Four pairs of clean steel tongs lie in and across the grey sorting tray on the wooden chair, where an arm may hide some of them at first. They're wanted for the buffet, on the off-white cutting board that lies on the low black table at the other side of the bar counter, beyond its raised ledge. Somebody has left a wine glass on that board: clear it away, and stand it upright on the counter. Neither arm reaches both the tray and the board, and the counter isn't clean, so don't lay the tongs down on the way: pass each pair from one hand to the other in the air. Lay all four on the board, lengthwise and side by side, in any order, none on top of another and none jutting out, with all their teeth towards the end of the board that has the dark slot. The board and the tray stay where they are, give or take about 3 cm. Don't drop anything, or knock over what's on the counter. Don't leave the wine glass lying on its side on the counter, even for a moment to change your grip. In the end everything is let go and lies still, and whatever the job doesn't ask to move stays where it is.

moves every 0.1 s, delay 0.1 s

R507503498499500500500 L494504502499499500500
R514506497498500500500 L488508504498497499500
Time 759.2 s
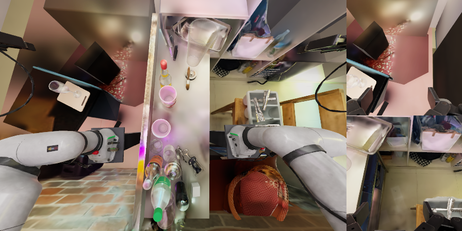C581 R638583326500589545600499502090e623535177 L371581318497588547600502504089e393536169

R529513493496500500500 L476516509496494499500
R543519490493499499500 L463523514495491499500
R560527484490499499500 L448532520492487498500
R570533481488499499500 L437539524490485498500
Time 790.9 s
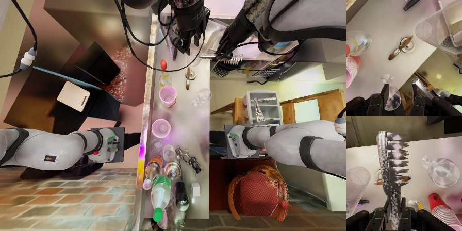C581 R553601330483598502486500401021e625509227 L523586327528596510572472564042e407513250

L518502510478463494500
L519502509478464494500
L518502508481468495500
L517502508483472495500
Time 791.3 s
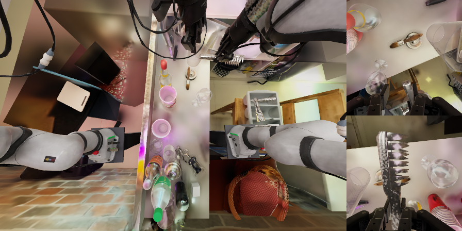C581 R553601329483599502486500401021e626509226 L527587330532595501542485589042e409516257

R499501502 L513501506487478497500
R499501502 L510500505490483497500
R499501502 L507500503493488498500
R499501502 L504499502495492499500
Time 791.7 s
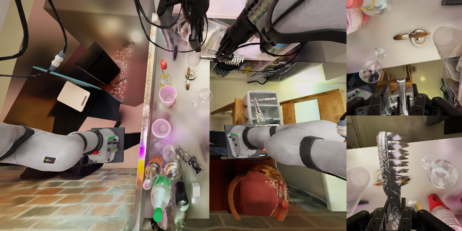C581 R553601329483599502486500401021e626509226 L531587331536593496521497598042e411518262

R499501502 L503499502497494500500
R499501502 L502499501498495500500
R499501502 L502500501498496500500
R499501502 L501501502498496500500
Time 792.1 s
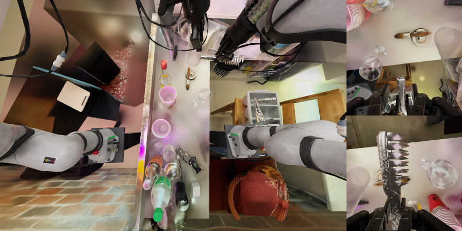C581 R554601329483599502485500401021e626509226 L532587331536593495518498598042e411518262

R499501502 L501501502498497500500
R499501502
R499500502
R499499502
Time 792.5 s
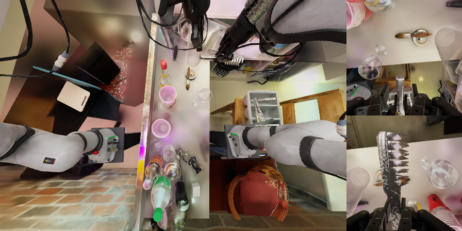C581 R554601329483599502485499401021e626509226 L532587332536593495515500599042e412519263

R499498502
R499498501
hold
hold
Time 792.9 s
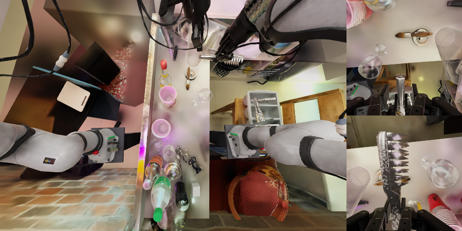C581 R553601329483599502486499401021e626509227 L532587332536593494515500599042e412519263

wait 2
L504506499
L508511498
L515522497
L521531498
L521532501
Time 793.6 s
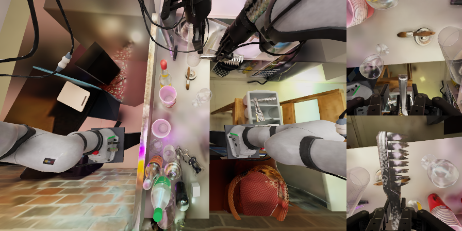C581 R553601329483599502486499401021e626509227 L534590330536593492515502599042e413520264

L518530504
L513523506503499500500
L508516507504499500500
L505508508504499500500
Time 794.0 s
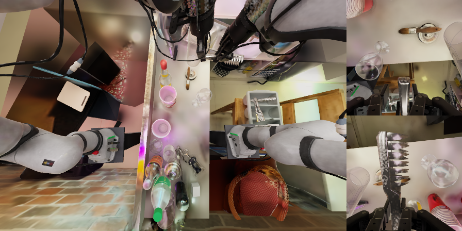C581 R553601329483599502486499401021e626509227 L539599329537593490515504599042e416522267

L502503508504499500500
L501501508505499500500
L501500508505499500500
L501501507504499500500
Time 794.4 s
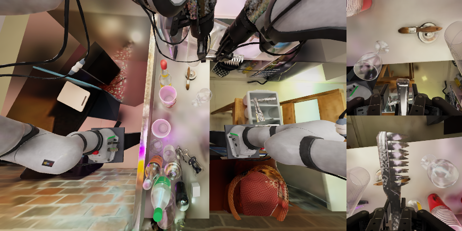C581 R553601329483599502486499401021e626509227 L540600329537592490515504599042e416523268

L500501507504499500500
L500501505503500500500
L500502503
L500502500
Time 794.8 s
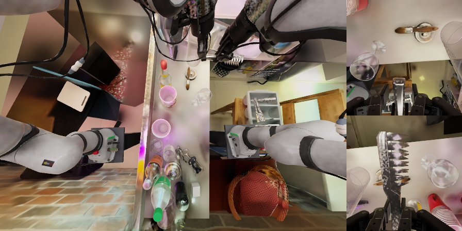C581 R553601329483599502486499401021e626509227 L540599331537593493515501599042e416523268

L500502499
L499502499
L499502499
hold
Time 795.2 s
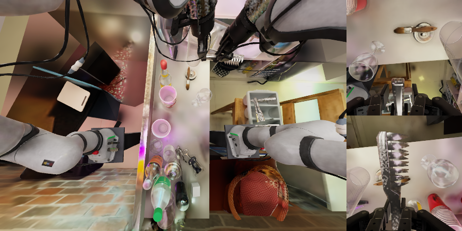C581 R553601329483599502486499401021e626509227 L540600331537593494515501599042e416523268

hold
hold
hold
hold
L499499500500500500460
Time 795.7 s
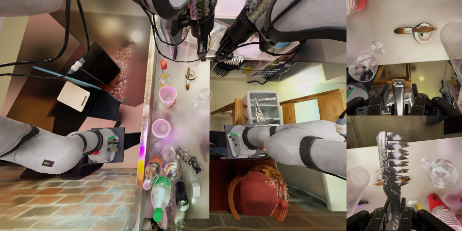C581 R553601329483599502486499401021e626509227 L540600331537593494515501599042e416523268

L499499500500500500460
L499499500500500500460
L499499500500500500474
L499499501500500500479
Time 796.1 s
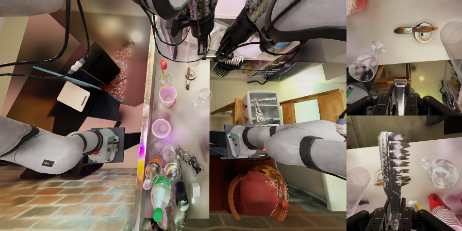C581 R553601329483599502485499401021e626509227 L540600330537593494515501599021e416523268

L499499501500500500479
L499499501500500500479
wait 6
R499501499500500500526
R499501499500500500526
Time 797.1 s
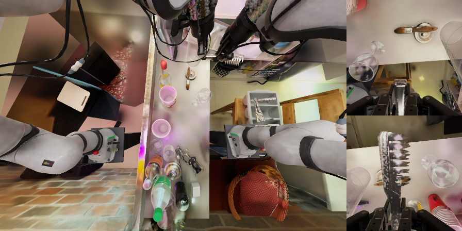C581 R553601329483599502486499401021e626509227 L540600330537593494515501599020e416523268

R499501499500500500526
R500500500501500500518
R502500502501501500506 L501499497
R504501503 L503499495
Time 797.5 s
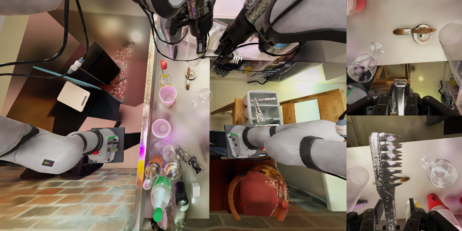C581 R552601329483599502487499401047e626509227 L540600332537593494514501599020e416523268

R504500503 L503499495
R504501503 L502500496
R503500503 L501500498
R503500502
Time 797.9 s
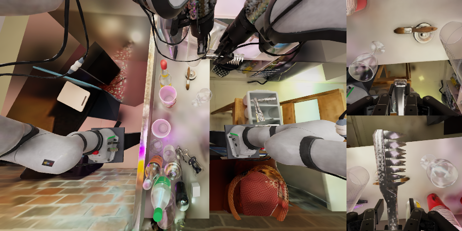C581 R553601329483599502486499401046e626509227 L540600331537593494515501599020e416523268

R502501501
hold
hold
hold
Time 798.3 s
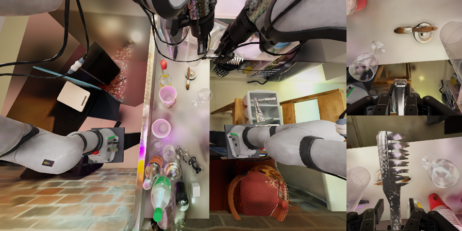C581 R553601330483599502486500401046e626509227 L540600331537593494515501599020e416523268

R502493498
R503484498
R507468499
R511453500
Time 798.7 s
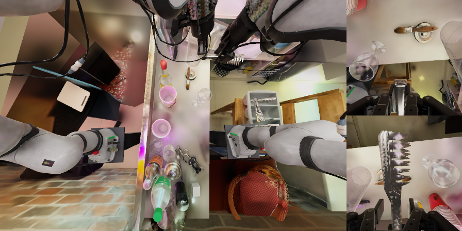C581 R553599330483598503485501401046e626509226 L540600330537593494515501599020e416523268

R527451516499505500500
R542454533499509500500
R559472547498514500500 L493497504
R568489553497517500500 L488493508
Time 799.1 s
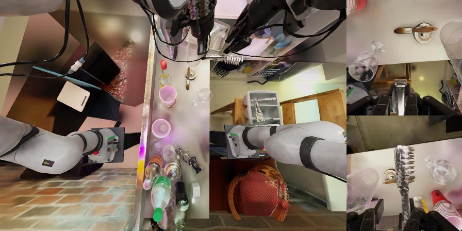C581 R561586334482598506480502402046e627510222 L540600331537593494515501599020e416523268

R574505548497518500500 L475486517
R576515543497517499500 L464479524500501500490
R578521536497517499500 L448471532500502499490
R579525530498517499500 L438467537499503498490
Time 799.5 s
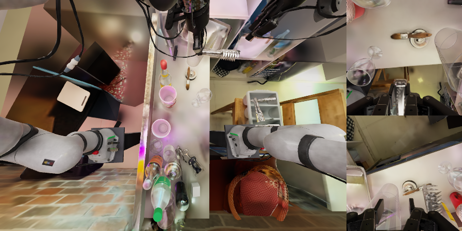C581 R585585347483598509460501408046e627510224 L534598336535593495515499599020e414522267

R581529524498516500494 L429466540499503498490
R582531520499516500494 L426468540498503498490
R582534515499516500494 L424473537498503498490
R582536512499515500500 L425476535498503498490
